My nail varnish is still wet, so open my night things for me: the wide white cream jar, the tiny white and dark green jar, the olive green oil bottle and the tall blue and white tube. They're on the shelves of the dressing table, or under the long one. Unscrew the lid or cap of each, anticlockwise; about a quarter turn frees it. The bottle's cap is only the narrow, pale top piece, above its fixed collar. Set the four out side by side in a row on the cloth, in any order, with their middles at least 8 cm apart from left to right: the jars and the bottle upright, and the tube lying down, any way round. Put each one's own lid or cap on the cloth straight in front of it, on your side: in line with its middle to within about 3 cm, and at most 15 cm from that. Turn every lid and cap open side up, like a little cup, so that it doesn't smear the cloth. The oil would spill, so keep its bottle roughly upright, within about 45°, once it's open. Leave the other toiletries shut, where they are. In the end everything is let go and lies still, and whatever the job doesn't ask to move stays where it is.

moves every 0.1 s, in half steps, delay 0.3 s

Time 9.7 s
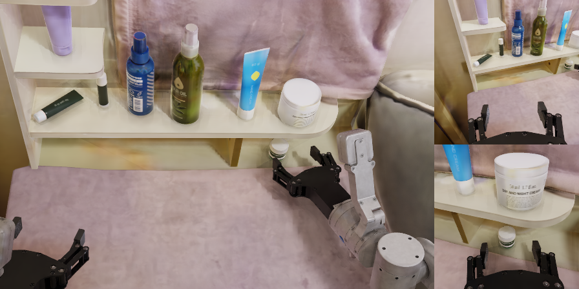C550 R548691403462526589592500539059e609648278 L463657342518527595598497482070e469626203

R482502534e489482547
R489500529
R494500519
R495500510
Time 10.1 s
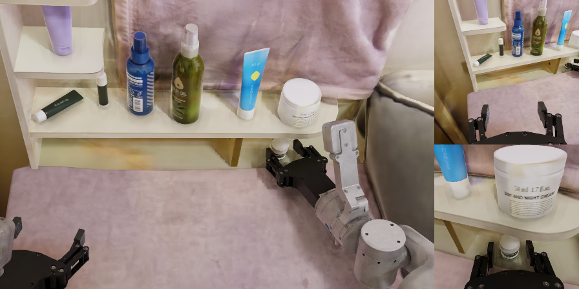C550 R545693410461526589592501540046e605646285 L463657342518527595598497482070e469626203

R496500504500500500460
R498500502500500500460
R498500500500500500468
R500500500500500500471
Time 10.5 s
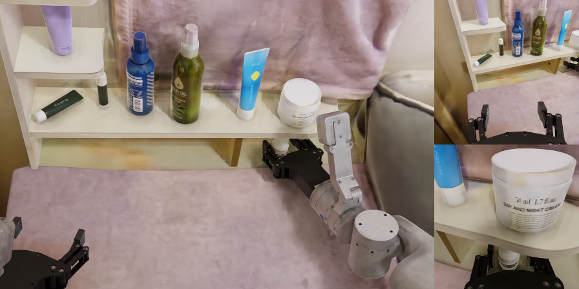C550 R544694413462526589592500540033e603644289 L463657342518527595598497482070e469626203

R500500500500500500471
R500500500500500500470
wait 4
R500498500
R500494500
R500488500e519498506
R502486498e523496507
R509482491
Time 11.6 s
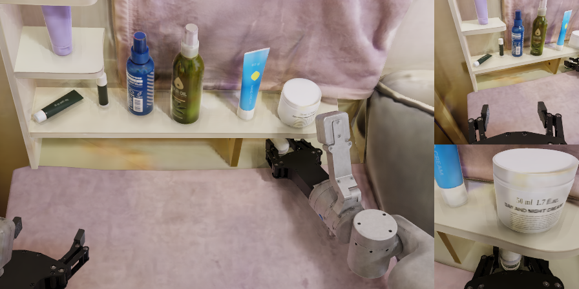C550 R543693413461526589592500540031e604644289 L463657342518527595598497482070e469626203

R512480481
R523492456
R529498437
R526504448
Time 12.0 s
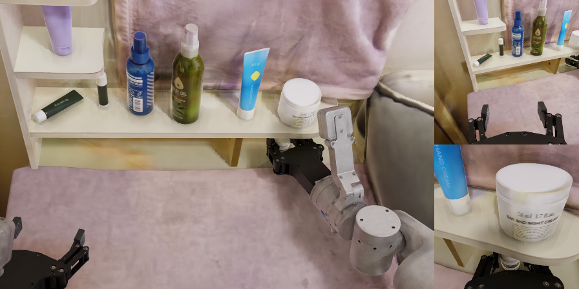C550 R544689412462525589592500540031e609644287 L463657342518527595598497482070e469626203

R518498446498498500490
R515484437
R511490449500498500490
R492480461500494500490
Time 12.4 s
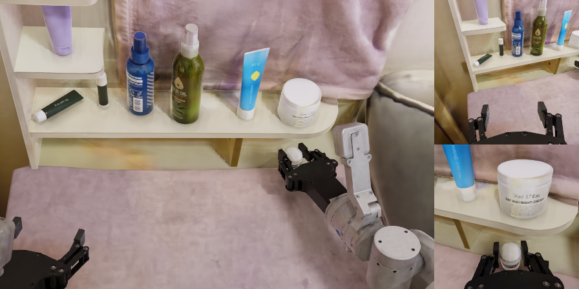C550 R548687401461525589592500540031e616647279 L463657342518527595598497482070e469626203

R474458465500490500490
R475460473500490500490
R474462479500490500490 L506496503
R464454480500490500490 L512494505502502500500
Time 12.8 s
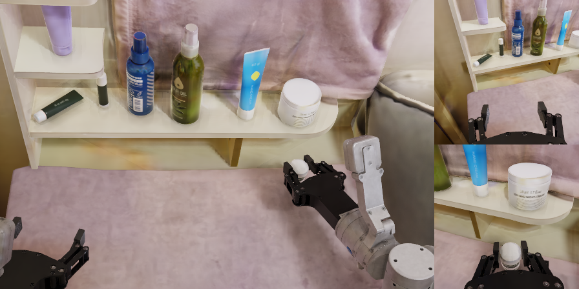C550 R546681393457525587590500544031e621647273 L463657342518527595598497482070e469626203

R456446481500488500490 L515494508
R456446483500488500490 L525488515504506498500
R455440485502488500490 L534480520506510499500
R456442483502488502490 L538478520506510499500
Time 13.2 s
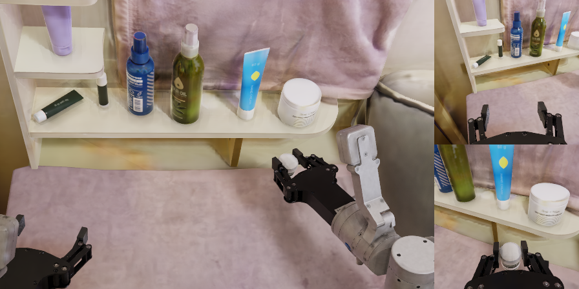C550 R539673389452526584587500550031e623647272 L465656342518526595598498482070e469627204

R456442483500488502490 L544476523506510499500
R454440483500488500490 L549474527506510499500
R453438485502488502490 L547472527508510499500
R454438483502488502490 L547472527508512499500
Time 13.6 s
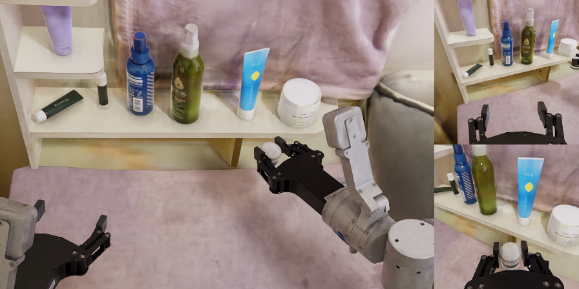C550 R531663385445527579582500557031e623646275 L472652346525522594597497475070e468629206

R454438483502488500490 L549472527508512499500
R454438483502488502490 L548472525506512499500
R454440483502488502490 L550472525506512499500
R452440481502486502490 L549470527508512499500
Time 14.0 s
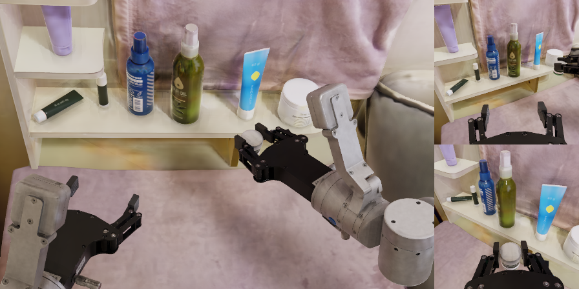C550 R522652382439526575578500563031e621646278 L482647352532517593595498468070e466632211

R454440483502488502490 L547472527508510499500
R473462491500492500490 L529486515504506498500
R477468491500494500490 L521490512502504498500
R477468491500494500490 L523490512502506500500
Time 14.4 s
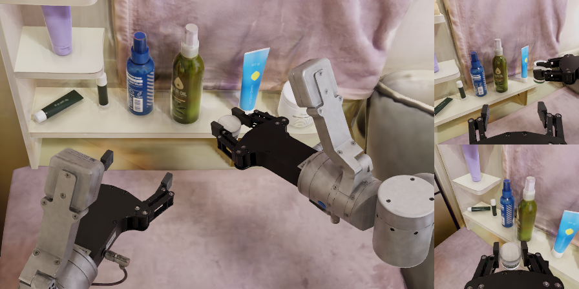C550 R513641379433526570572500569031e618645283 L491641357539512591592499461070e465635217

R475464489502494502490 L525486513504506500500
R481472492502494502490 L519490510
R483480492 L515492510502504498500
R487482495 L513492507
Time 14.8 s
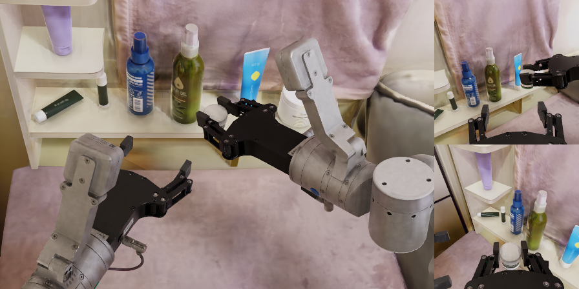C550 R509635377431526567570500572031e615644286 L495639359542510590591499458070e464637221

R487484495500496500490 L512494505
R488484495 L512496505502502500500
R488484495 L512494505
R488484495500496500490 L510494505502504500500
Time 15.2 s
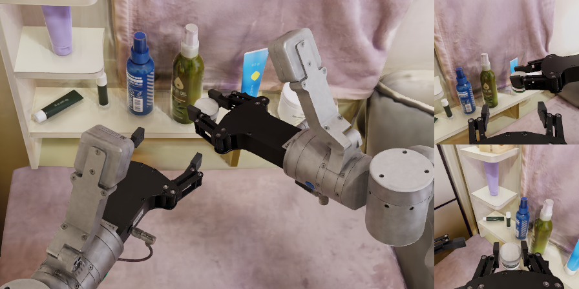C550 R506632376429526566568500573031e613644287 L498637360544509589590499456070e464638223

R492488495 L508496505
R496492498 L504500502
hold
hold
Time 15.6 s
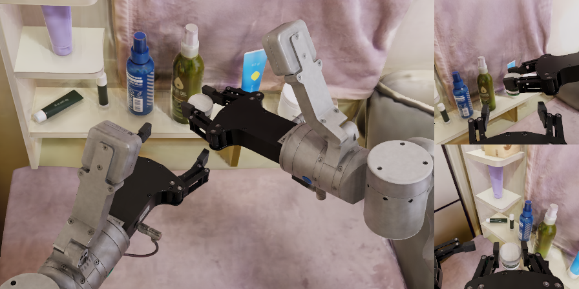C550 R505630376428526564567500574031e612643289 L499636361545508589589500455070e464638224

hold
L503500506500500500492
L509500513500500500492
L515500526502500500481
L520500536502500500485
L522498541502500500487
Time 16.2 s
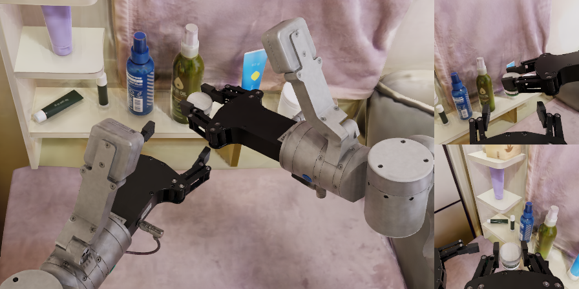C550 R504630376428526564566500575031e612643289 L501636363546508589589500454064e464639226

L522496539502500498494
L519496532
Re509496507 L513496526
Re511494507 L508498517
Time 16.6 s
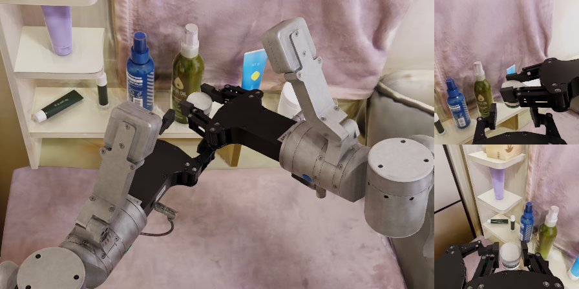C550 R504630376428526564566500575031e612643289 L505636370546507589589500454046e465642233

R506502505 L505498511
L502500504500500500460
L500500502500500500460
L500500500500500500467
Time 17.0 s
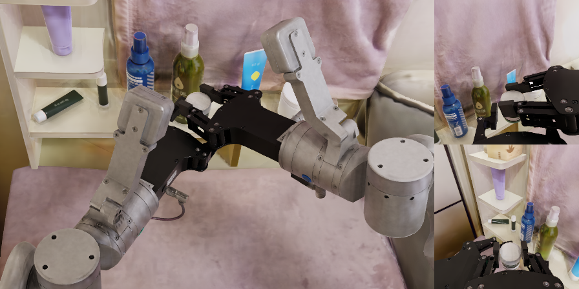C550 R504630375427526564566500575031e613643290 L507636374546506589589500454045e466644237

L500500500500500500472
L500500500500500500472
L500500500500500500472
hold
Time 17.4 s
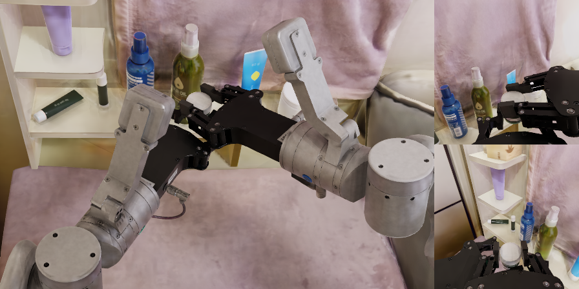C550 R504630375428526564566500575031e613643290 L507636374546506589589500454028e466644238

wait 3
R498498496500492500490 L500498496500506500490
R499498492500486500490 L499498492500512500490
R498494484500472500490 L498494484500524502490
R496492477500462500490 L498492478500532502490
R496490477502460500490 L496490477502536502490
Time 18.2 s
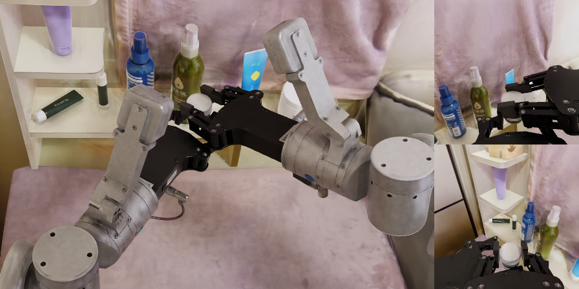C550 R504630375425526560562500578031e616641292 L507636373550507587587500450028e464643238

R496490477502460500490 L496492477502536502490
R497492475502460498490 L496492477500534502490
R497490475502460498490 L496490477500534500490
R496490477500462498490 L496490477502534500490
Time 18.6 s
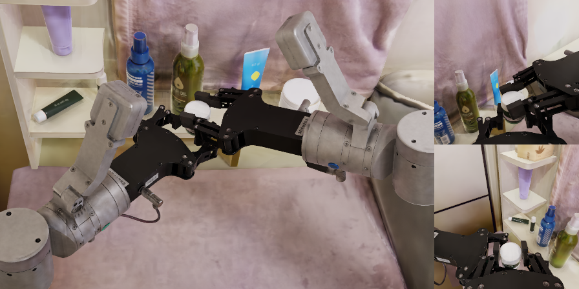C550 R503629370411526537538501592031e623635299 L506635368570507572572500430028e456639242

R496492477500462498490 L496492479502534502490
R496492477502460500490 L496492479500534502490
R496490477500460500490 L496492479500534500490
R494490479500460498490 L494492481500534500490
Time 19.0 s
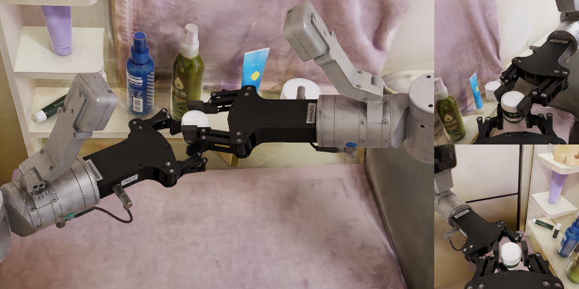C550 R502627364404526510510500599031e626628307 L506634362585507551552501414028e449635250

R494490479502460498490 L494490481502534500490e466460557
R494488479502462500490 L494490483502534500490e462452556
R494494481500466498490 L494494483500530504490
R495496489500478498490 L495492491500520502490
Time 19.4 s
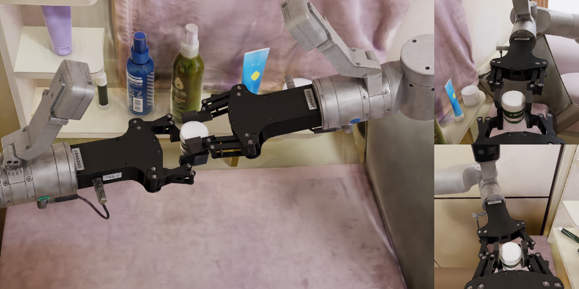C550 R502625359405526481480500598031e622620315 L506632356596506528528500404028e444629260

R495498489500482498490 L493494493502514502490e454424533
R497500488500482500490 L497496490500516502490
R497498494500490500490e492470517 L494498495500510504490
R496494498e506472515 L496498500
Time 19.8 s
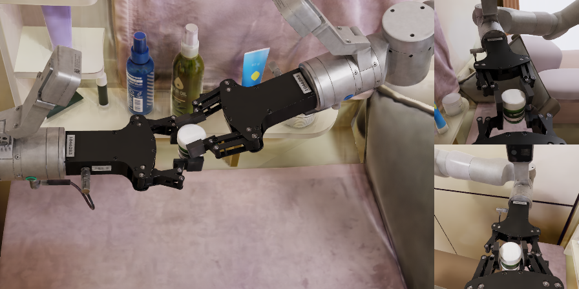C550 R501624355411526464463500593031e616614320 L505631353599507511511501401028e436618269

R500492498
R498486498
R498490498
R498494498e502490504 Le496490502
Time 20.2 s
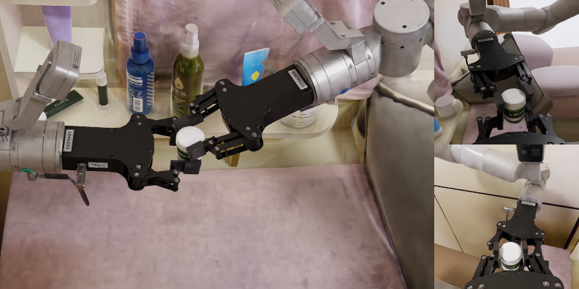C550 R501624355412526460459500591031e615611323 L505631353599508507507501400028e433610273

R498498496e502490504 Le496490502
hold
hold
hold
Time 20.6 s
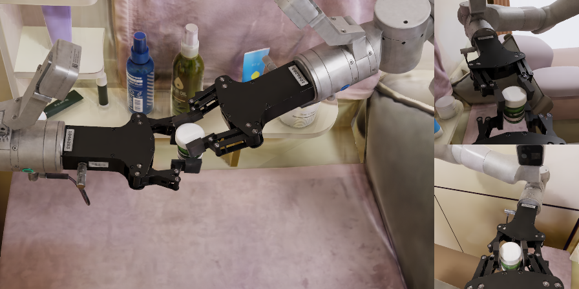C550 R501622355412526460459500591031e615609323 L505631353599508507507501400028e432609273

hold
hold
hold
hold
R500498500 L500502500
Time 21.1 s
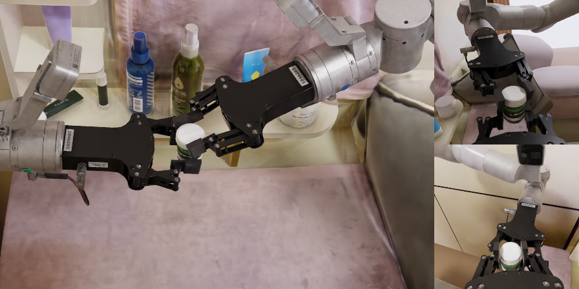C550 R501622355412527460459500591031e616609323 L505631353599508507507501400028e432609273

R500498500
R500496500 L500504502
R500494500e507480507 L500508502
R506492501502502500490e519480506 L508518503500496500490
R515496506508506499490 L516530504500492500490e494494495
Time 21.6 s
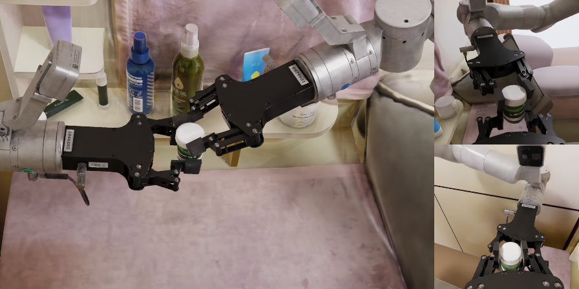C550 R501622355412527460459499591031e616608324 L504631353599508507507501400028e432608273

R527498507514510503490 L530546505498484502490e495496489
R536504506518512504490 L537556510496478504490
R534508506514510503490 L534546504496484502490
R532506503514512503490 L536546504498484500490
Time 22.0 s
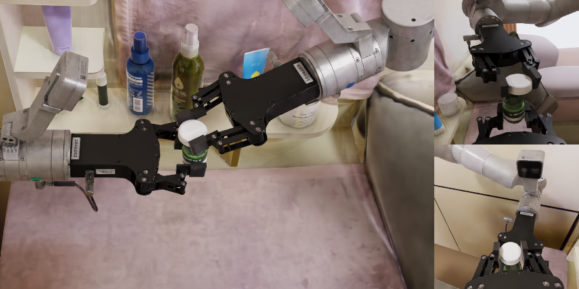C550 R502620354411527464461494592031e621607323 L508636355599509515515501401028e432609272

R536508506517514506490 L541552512500480502490
R544510505519514506490 L548560507496480502490
R528510505510510503490 L530536501496488500490
R528508503510510503490 L532536501498488500490
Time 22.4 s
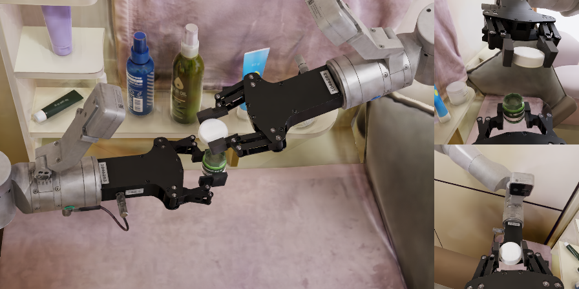C550 R509620355407528475469481593031e631608319 L515647358595510529530500404028e432611269

R534506506517512506490 L537548512500478502490
R544510507520514504490 L550558505496478502490
R546510505520516504490 L549556509496476502490
R546508505521518506490 L551554513496474502490
